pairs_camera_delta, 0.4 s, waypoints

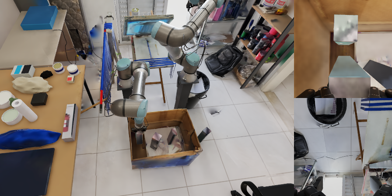R 395 -745 1442, -4 16 99, -100 8 -5, 88. L -74 329 1627, -3 55 84, 99 -9 9, 55. Camera 1119, 0 -61 -79

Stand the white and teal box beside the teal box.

L: position x=+0 y=-4 z=+10 rotation rx=-0.1 ry=+0.0 rz=+0.1 grip=-39
